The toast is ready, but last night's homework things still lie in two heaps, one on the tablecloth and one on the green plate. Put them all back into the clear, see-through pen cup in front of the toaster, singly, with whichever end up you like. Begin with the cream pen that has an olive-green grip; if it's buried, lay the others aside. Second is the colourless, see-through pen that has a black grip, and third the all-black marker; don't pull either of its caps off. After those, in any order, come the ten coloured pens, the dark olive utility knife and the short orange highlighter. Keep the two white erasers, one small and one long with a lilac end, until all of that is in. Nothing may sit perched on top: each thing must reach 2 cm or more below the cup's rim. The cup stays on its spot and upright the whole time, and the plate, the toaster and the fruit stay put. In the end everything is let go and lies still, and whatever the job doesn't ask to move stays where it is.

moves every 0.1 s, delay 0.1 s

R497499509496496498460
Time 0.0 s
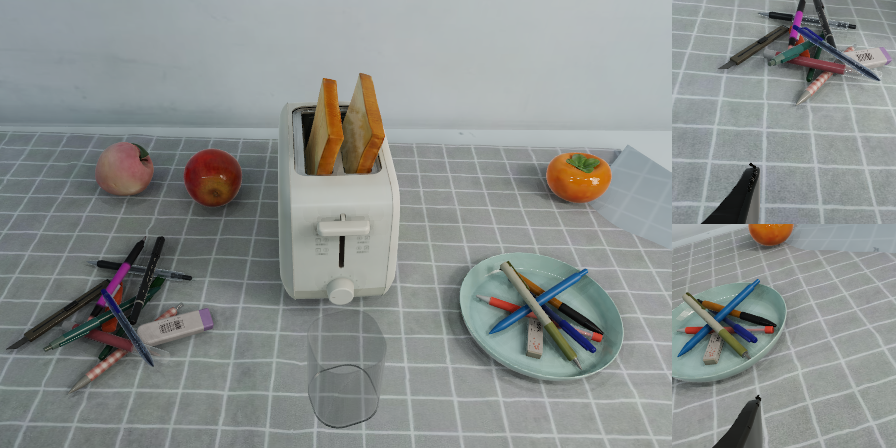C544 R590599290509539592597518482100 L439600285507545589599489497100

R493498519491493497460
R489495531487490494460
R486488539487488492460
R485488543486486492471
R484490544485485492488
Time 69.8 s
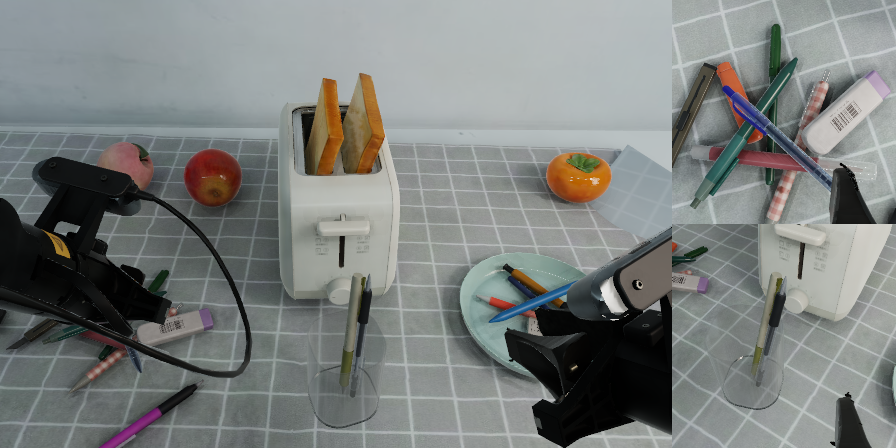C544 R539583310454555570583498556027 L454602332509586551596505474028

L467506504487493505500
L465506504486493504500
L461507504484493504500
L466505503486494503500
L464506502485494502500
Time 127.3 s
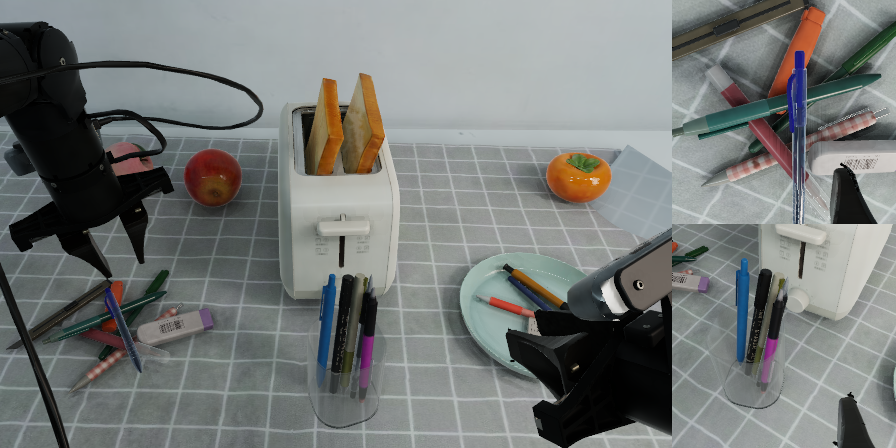C544 R539583310454555570583498556025 L449605347509599505585490551027

L494511495497500501500
L488522490494499501500
L488532488492499501500
L491534489491500501500
L495530492493501501500
L497523495495501501500
L498519496497501500500
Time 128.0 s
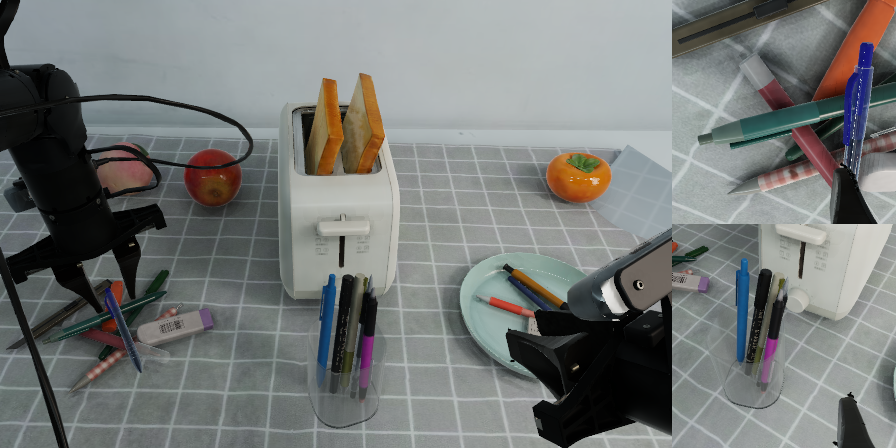C544 R539583310454555570583498556025 L445616343508599494584496554027

L499516498498501500500
L499515499498501500500
L500514499
L500512499499500501500
L500511500
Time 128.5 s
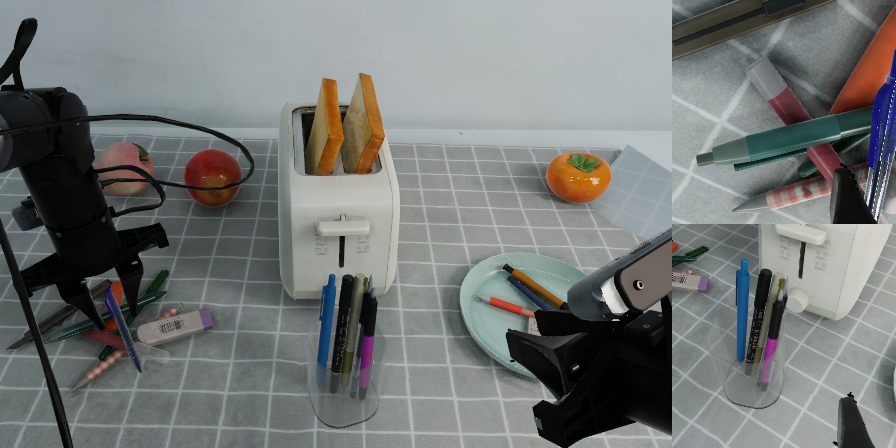C544 R539583310454555570583498556025 L445621342508599490585499553027

L501512499499500501500
L501510499
L501507499
L500505499
L500504500
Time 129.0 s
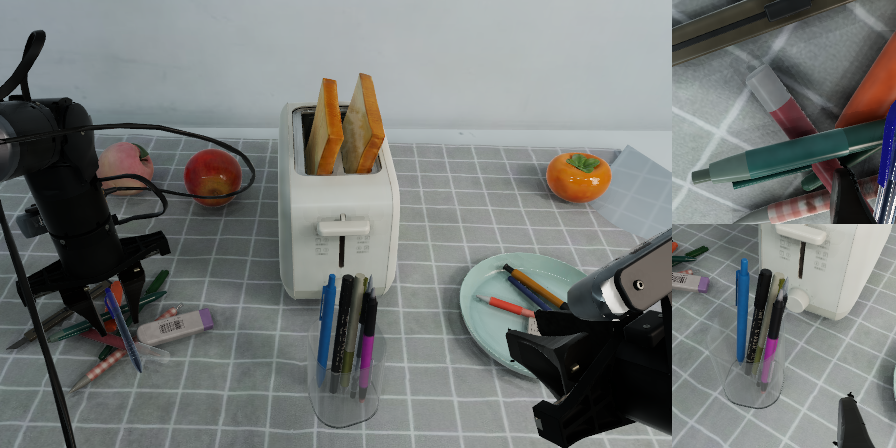C544 R539583310454555570583498556025 L445623342507599488585500553027

L500503500
hold
hold
hold
hold
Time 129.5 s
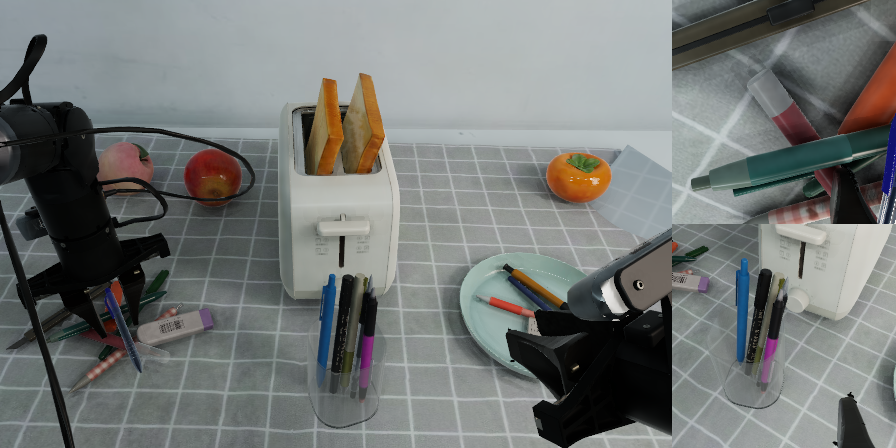C544 R539583310454555570583498556025 L445624342507599489584500554027

hold
L501500500499501500495
L501500500499501500495
L501500500500500500494
L501500501500500499494
L501500501500500499494
L501500500500500499494
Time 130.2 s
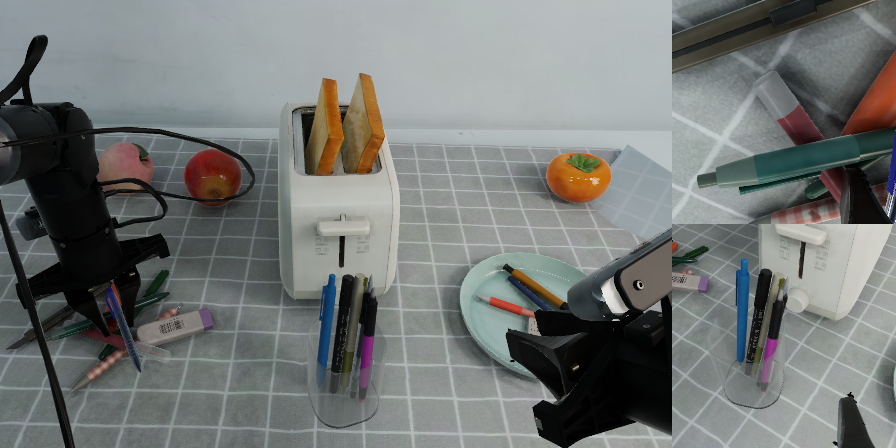C544 R539583310454555570583498556025 L444624342507599489585500553018

L501500500500500499494
L501500500500500500495
L501499500500500500495
L501499500500500500495
L500499501500500500495
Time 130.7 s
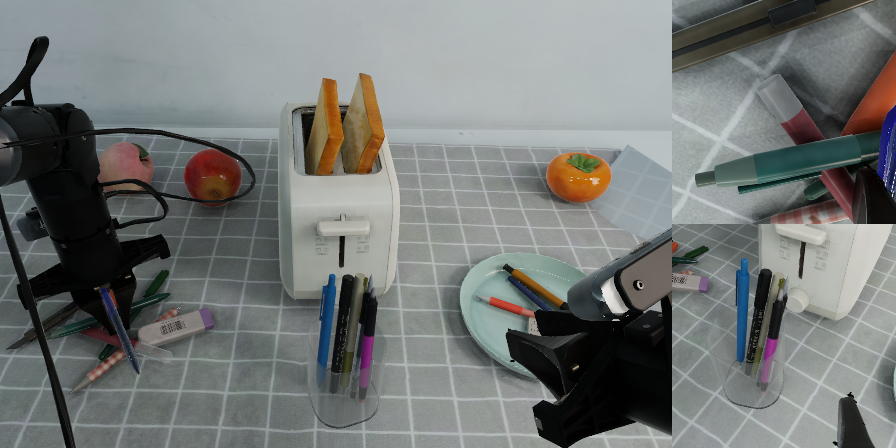C544 R539583310454555570583498556025 L444625342507599489585500553008

L500499501500500500495
L500499500500500500495
L500486500502500499507
L500474500504500499500
L506460499509503499500
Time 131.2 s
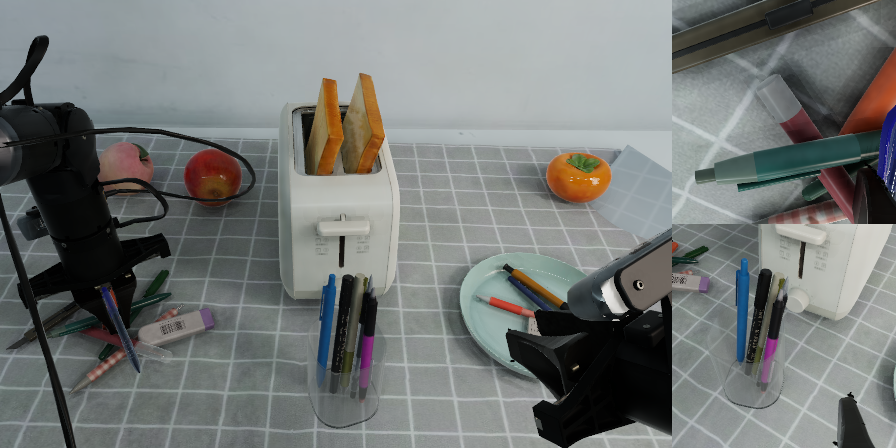C544 R539583310454555570583498556025 L445624342507599490584500554008

L510452498513507499500
L518459495516511499500
L524470494517514499500
L527478495518516499500
L528481496519516498500
